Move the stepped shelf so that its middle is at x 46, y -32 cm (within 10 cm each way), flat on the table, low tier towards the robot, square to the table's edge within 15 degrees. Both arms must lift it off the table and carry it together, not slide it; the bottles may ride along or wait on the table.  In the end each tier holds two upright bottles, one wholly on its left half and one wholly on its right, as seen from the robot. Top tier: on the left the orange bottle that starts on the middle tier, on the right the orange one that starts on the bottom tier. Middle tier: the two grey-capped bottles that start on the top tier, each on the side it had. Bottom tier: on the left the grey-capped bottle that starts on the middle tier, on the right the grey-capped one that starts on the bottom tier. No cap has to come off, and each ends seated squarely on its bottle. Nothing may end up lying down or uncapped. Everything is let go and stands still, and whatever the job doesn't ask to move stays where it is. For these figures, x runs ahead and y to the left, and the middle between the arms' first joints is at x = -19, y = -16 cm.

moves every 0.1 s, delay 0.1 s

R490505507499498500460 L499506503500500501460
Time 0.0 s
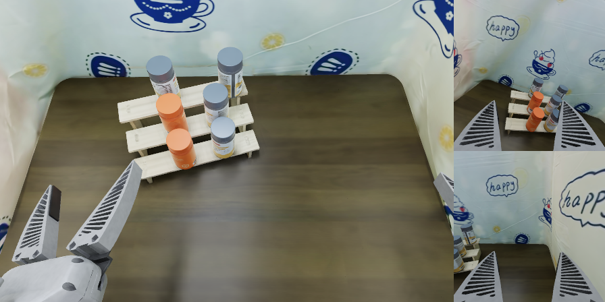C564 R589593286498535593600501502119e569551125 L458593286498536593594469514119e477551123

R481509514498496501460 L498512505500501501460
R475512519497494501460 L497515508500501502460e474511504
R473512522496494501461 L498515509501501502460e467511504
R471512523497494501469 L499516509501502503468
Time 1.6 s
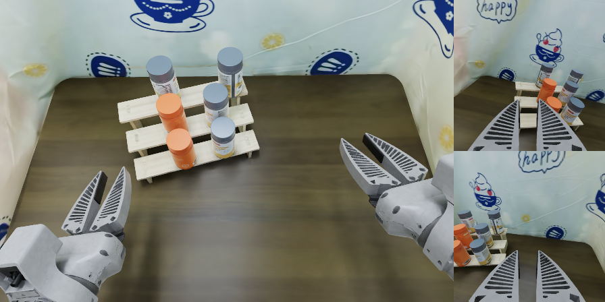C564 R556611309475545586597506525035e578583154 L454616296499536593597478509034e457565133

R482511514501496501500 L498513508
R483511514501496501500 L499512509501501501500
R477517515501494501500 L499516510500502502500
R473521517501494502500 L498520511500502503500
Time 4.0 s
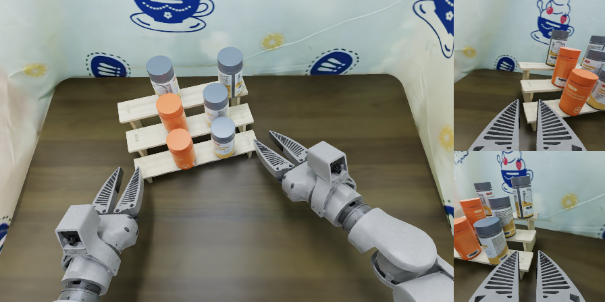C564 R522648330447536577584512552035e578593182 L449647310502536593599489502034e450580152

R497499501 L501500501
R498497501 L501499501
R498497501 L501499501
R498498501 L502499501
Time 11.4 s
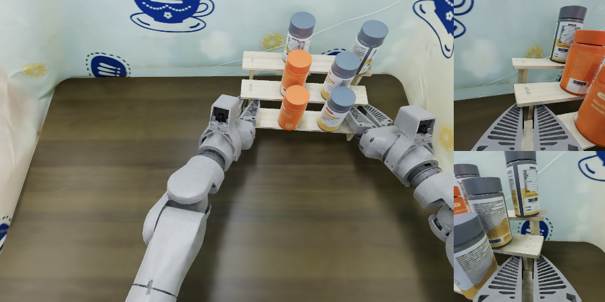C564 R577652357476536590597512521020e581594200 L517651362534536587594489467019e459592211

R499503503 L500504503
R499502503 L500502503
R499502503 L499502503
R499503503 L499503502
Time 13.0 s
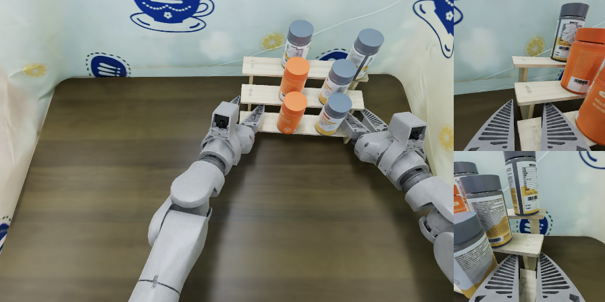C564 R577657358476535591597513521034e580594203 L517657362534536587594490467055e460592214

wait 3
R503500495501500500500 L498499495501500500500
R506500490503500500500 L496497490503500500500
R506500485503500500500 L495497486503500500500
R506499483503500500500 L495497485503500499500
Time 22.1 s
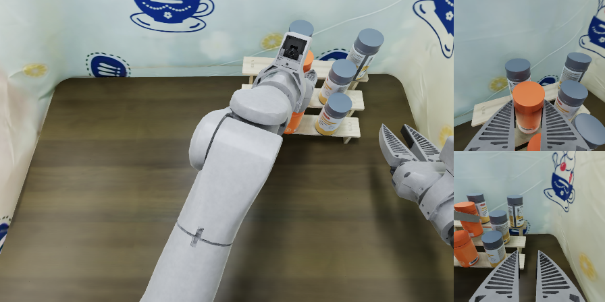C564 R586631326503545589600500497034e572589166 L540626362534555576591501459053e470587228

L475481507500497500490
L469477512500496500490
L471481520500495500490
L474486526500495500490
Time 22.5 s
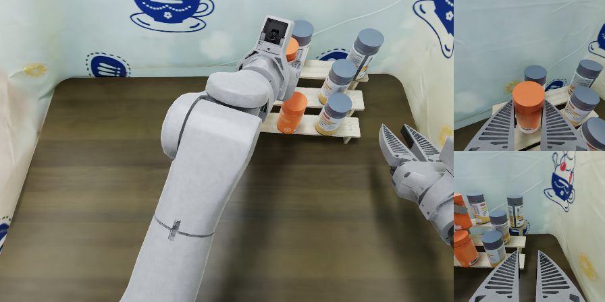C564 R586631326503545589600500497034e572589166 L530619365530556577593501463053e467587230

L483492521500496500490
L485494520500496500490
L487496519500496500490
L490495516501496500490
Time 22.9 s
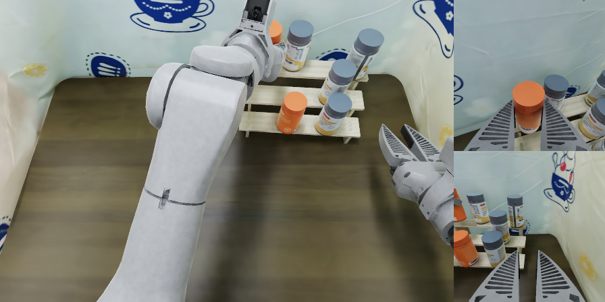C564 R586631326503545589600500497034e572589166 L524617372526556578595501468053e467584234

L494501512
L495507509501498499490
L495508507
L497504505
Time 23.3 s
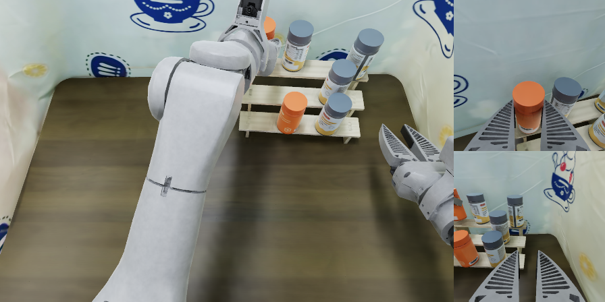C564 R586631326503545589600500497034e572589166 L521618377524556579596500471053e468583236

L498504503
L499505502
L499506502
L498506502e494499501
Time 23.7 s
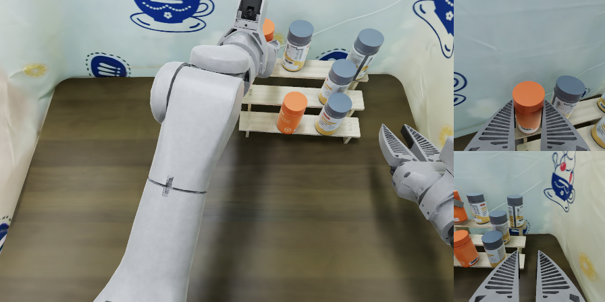C564 R586631326503545589600500497034e572589166 L521620377523556580596500472053e468583236

L498505501e494499501
L497505502
L499502502500499500521
L501501501500500500521
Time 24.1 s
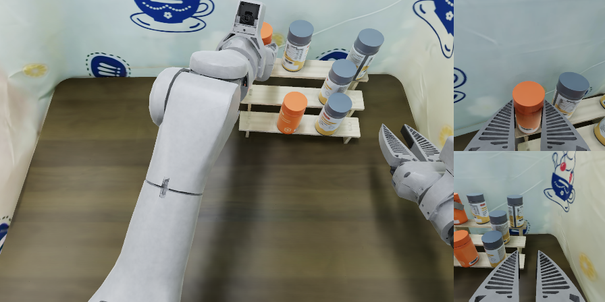C564 R586631326503545589600500497034e572589166 L520622377523556580596500472055e466583236

L501500501500500500515
hold
hold
hold
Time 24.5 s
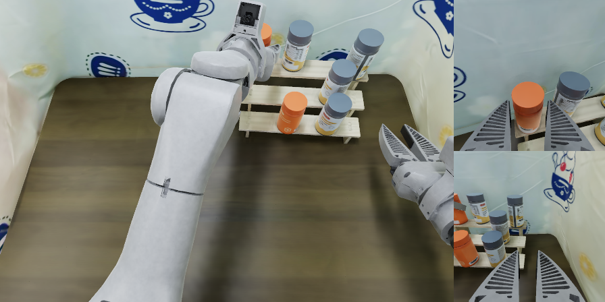C564 R586631326503545589600500497034e572589166 L520623377523556580596500472071e467583236

L498494492
L495488484
L493484473
L491482467
L502487467500501500505
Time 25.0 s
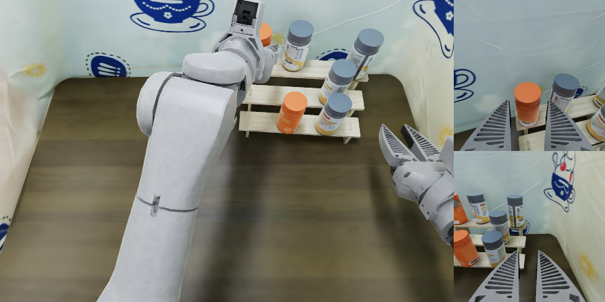C564 R586631326503545589600500497034e572589166 L518616371523555580596500472071e466586232

L514494469500503500505
L523500472499504501500
L526502476499503501500
L525503480500503500500
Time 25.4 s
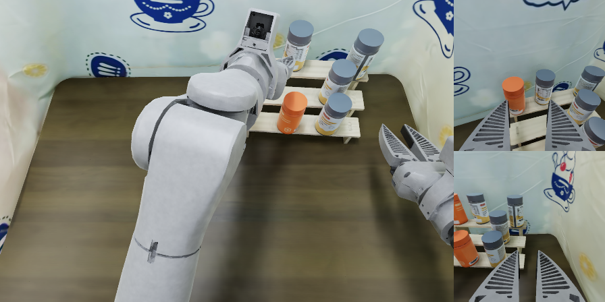C564 R586631326503545589600500497034e572589166 L525613359526555579595500468075e467588225

L527505482500503500500
L529505484500504500500
L531503486500504500500
L531505489500504500500
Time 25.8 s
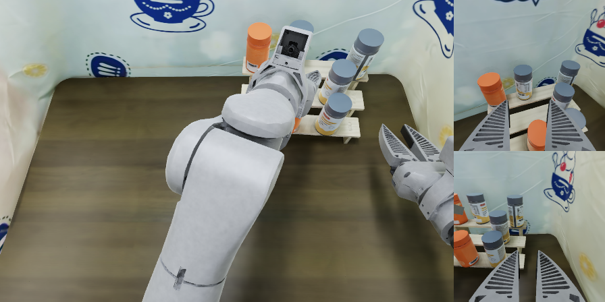C564 R586631326503545589600500497034e572589166 L538615352531556577593500463075e470589223

L530507492500503500500
L525506494501503500500
L520505495
L515504497500502500500
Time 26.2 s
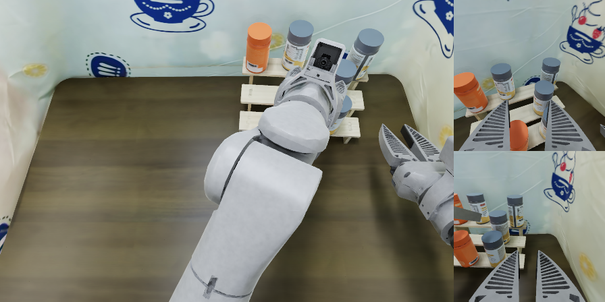C564 R586631326503545589600500497034e572589166 L549618348535556575591500458075e473589222

L513504498e499498505
L512502499
L508501501501501500500
L507500501
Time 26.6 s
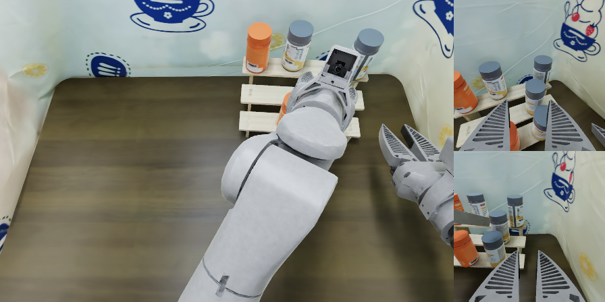C564 R586631326503545589600500497034e572589166 L554620347536556574590500456075e474589223

L507500500
L507501499
L507500500501501500500
L506500500e497499505
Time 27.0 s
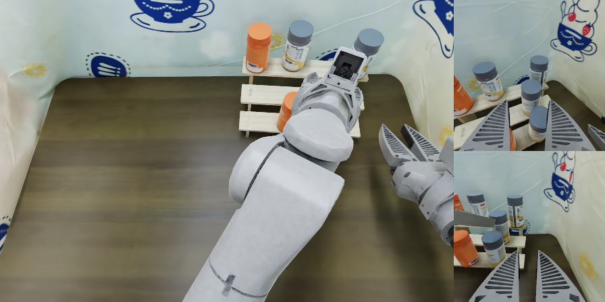C564 R586631326503545589600500497034e572589166 L557620347537556574589500455076e475589224

L504500501
L500499502
hold
hold
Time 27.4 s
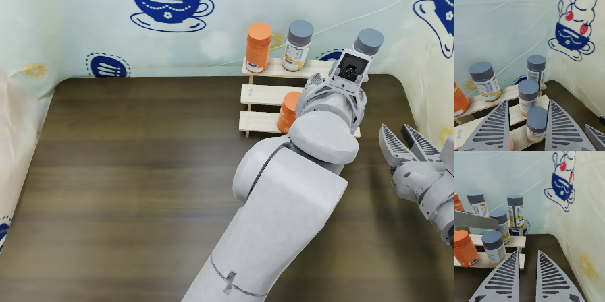C564 R586631326503545589600500497034e572589166 L558620346537556574589501455076e474588225

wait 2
L504505508
L507511515
L510515521
L512515523500501500500
L512514522
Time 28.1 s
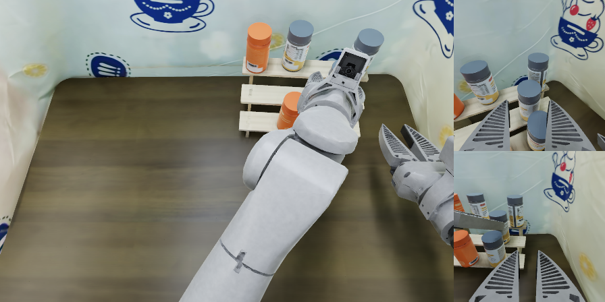C564 R586631326503545589600500497034e572589166 L561626352537556574589501455076e475587228

L509512519
L506507511
L505506508e497494511
L505507508e496494512
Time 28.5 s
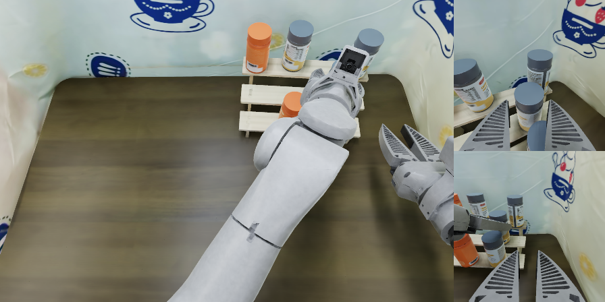C564 R586631326503545589600500497034e572589166 L564630358538556574589501454076e477584234

L499505508
L499501504500500500466
L500500501500500500466
L500500500500500500483
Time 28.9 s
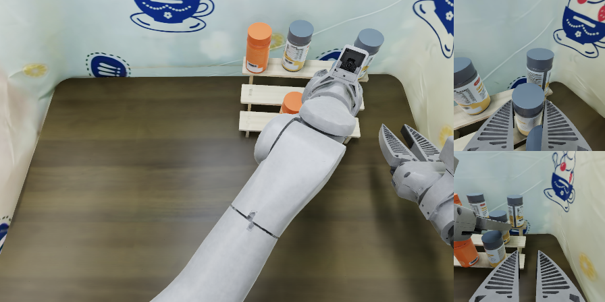C564 R586631326503545589600500497034e572589166 L565632360538556574589501454056e476582236

L500500500500500500488
L500500500500500500488
L500500500500500500488
L500495500
L500491500
L499487500
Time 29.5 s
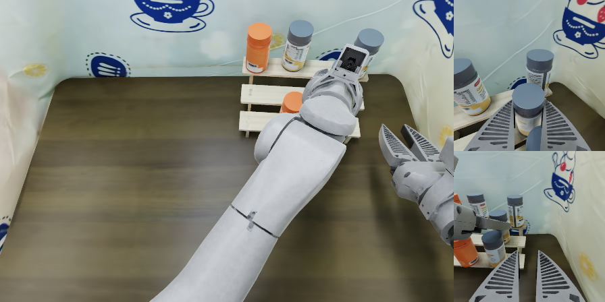C564 R586631326503545589600500497034e572589166 L565631360538556574589501454054e476582236

L499484500
L499489500
L500496500
hold
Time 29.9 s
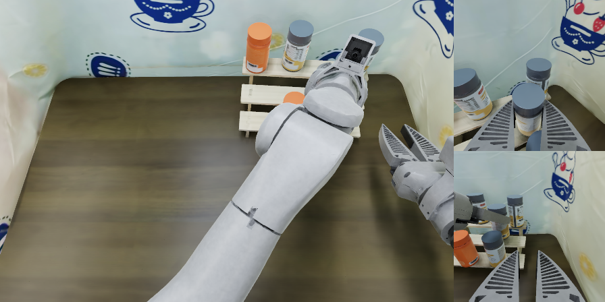C564 R586631326503545589600500497034e572589166 L565626360538555574589501454054e476582237

hold
hold
hold
hold
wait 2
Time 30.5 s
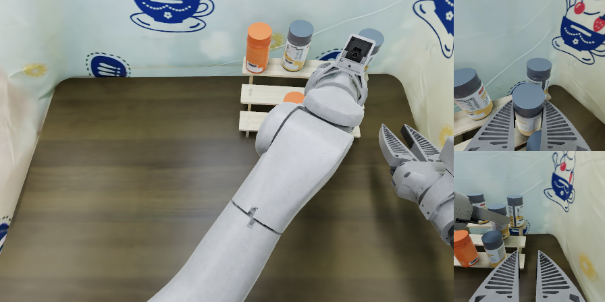C564 R586631326503545589600500497034e572589166 L565626360538556574589501454054e476582237

L494492501
L488483502
L478472503
L472467502500499500490
L464468500500498500490
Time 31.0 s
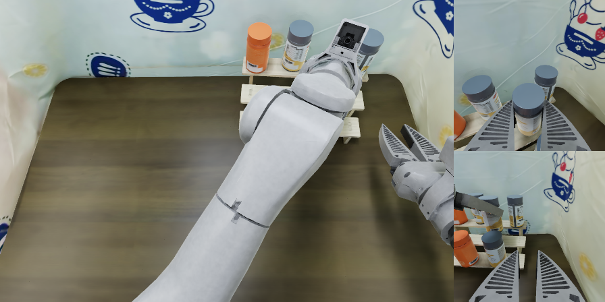C564 R586631326503545589600500497034e572589166 L559618361537556574589501455054e473582237

L461472496500498500490
L461484492500497500490
L464493488500497500490
L470498488e481507487
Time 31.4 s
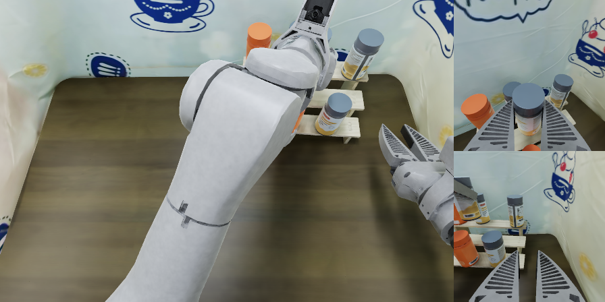C564 R586631326503545589600500497034e572589166 L545608360534555576591501458054e468583236

L470503487500497500490e481507485
L466506486500496501490
L468509486499496501490
L470514486499496500490
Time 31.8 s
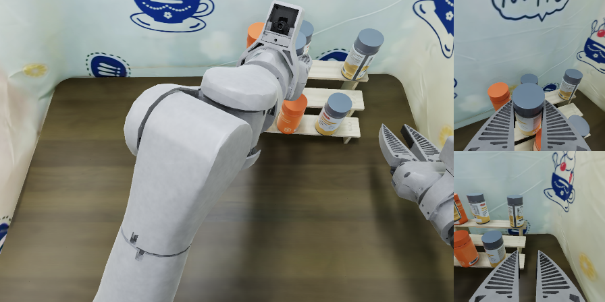C564 R586631326503545589600500497034e572589166 L531608355531555577593501463054e461587229

L471519485500496500490
L476517487
L482523491500498500490
L486529493500498500490
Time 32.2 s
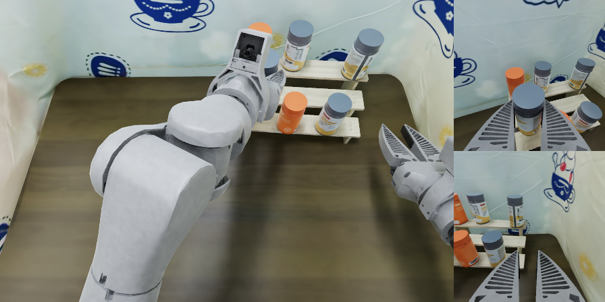C564 R586631326503545589600500497034e572589166 L520615350527556579595501467054e456589220

L490526494
L495529497500499500490
L499531500
L502527498
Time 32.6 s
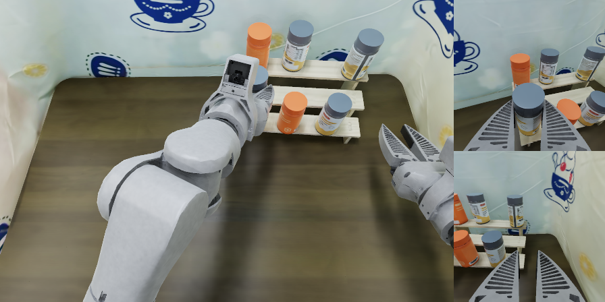C564 R586631326503545589600500497034e572589166 L517625349525556579595501469054e453590214

L502521499
L503518500501499500490
L504518500
L504514500e497499500
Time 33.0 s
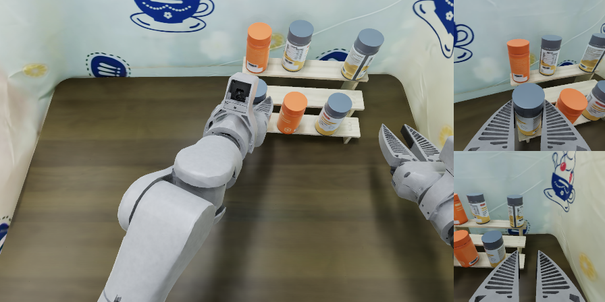C564 R586631326503545589600500497034e572589166 L517634349524556579595501470054e452591212

L502510501e496499502
L500508502
L500506502
L501505501
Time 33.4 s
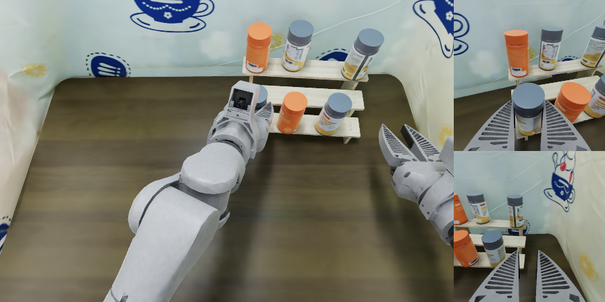C564 R586631326503545589600500497034e572589166 L518639349524556579596500471054e452591212

L501505500
L502505500
L502506500
L502504500500501500519
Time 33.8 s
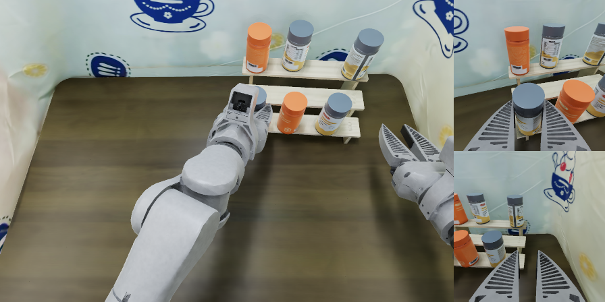C564 R586631326503545589600500497034e572589166 L517641349524556579596501471054e451591212

L502502499500501500519
L501501499500501500516
hold
hold
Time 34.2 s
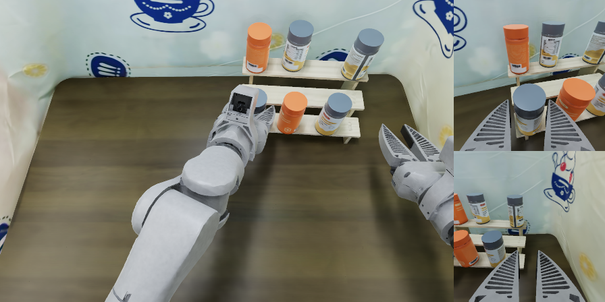C564 R586631326503545589600500497034e572589166 L518641349524556579596501470072e451591212

hold
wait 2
R498495507499500500540 L498494493
R496491514498500500540 L496489485
R492482526498500500524 L491484474
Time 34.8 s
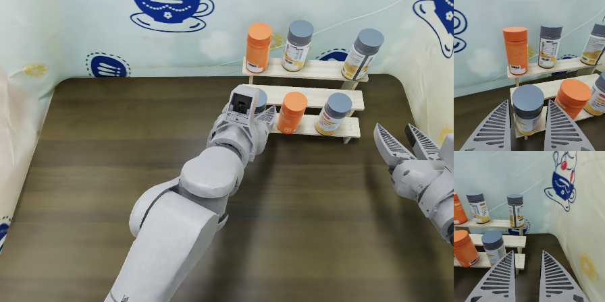C564 R586630327503546589600501497061e572589169 L518639348525555580595500470072e450591210

R490476533498501500505 L488482467
R489471539497501500500 L480479469500499500500
R488470541497500500500 L474477473501500500500
R490472537498500500500 L472479479502500500500
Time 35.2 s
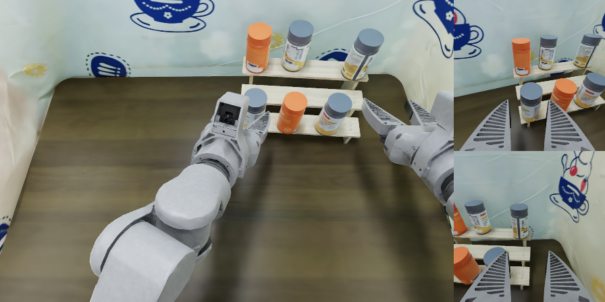C564 R582623339503551586600500496075e569593185 L512630337525554580596500470072e446591200

R492477530498501500500 L476484484502500499500
R494483523 L481489487
R494486518499500501500 L486490491
R496490514 L489492492501501500500
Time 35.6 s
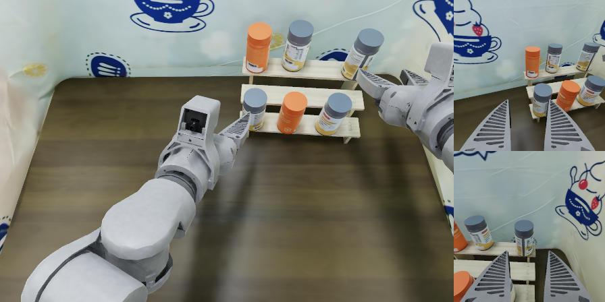C564 R578615350503553585600500496075e567593202 L502623332525552582596501471072e440589192

R497492512499500500500 L490494493
R497494509 L492494495
R498494507 L494494496
R498496506499500500500 L496497496500500499500
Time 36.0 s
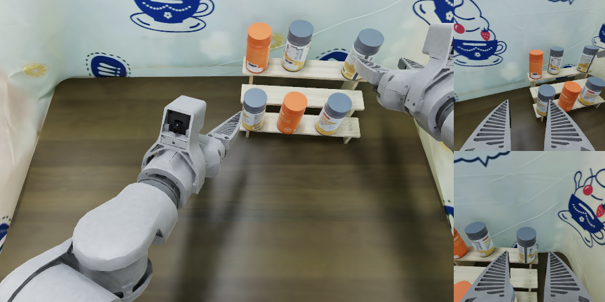C564 R577612354503554584600501496075e566591209 L498620331525551583596501470072e437587189

R499497505 L496499496
R499497505 L496498497
R499497504 L497495498
R499497504 L497495498501500500500
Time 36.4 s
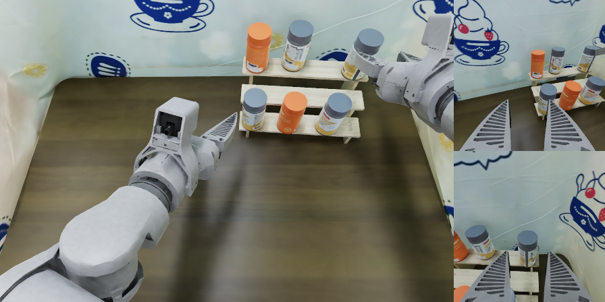C564 R576611356503554584600501496075e565591212 L496619330525550583596500471072e436587188

R499498503499500500500 L498498497
L499499498
hold
hold
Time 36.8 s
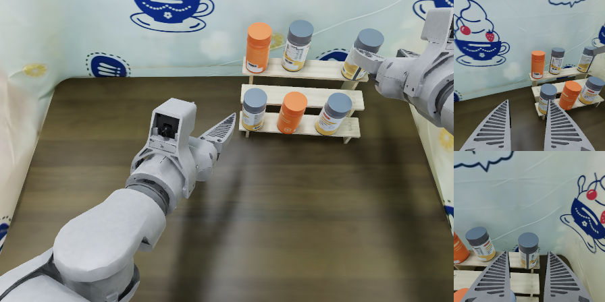C564 R576610357503555583600501496075e565590214 L495619329525550583596501470072e436587187

hold
R501507508
R501513516
R502515523
R502516526
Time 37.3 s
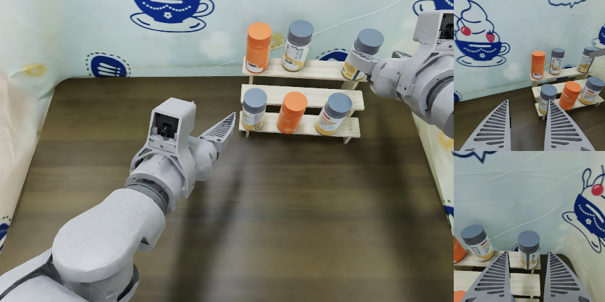C564 R576614361503556583600501496075e565590216 L495618329525550583596501471072e436587187

R502515524
R501512521
R501505514
R500503511
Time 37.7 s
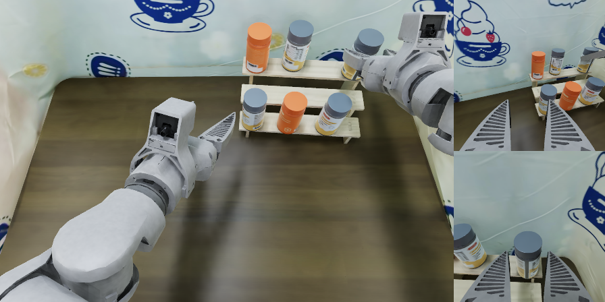C564 R577621368503556583600500496075e566589220 L495618329525550583596501471072e436587187

R501505511
R500503508
R500499504501500500467
R500497502501500501467
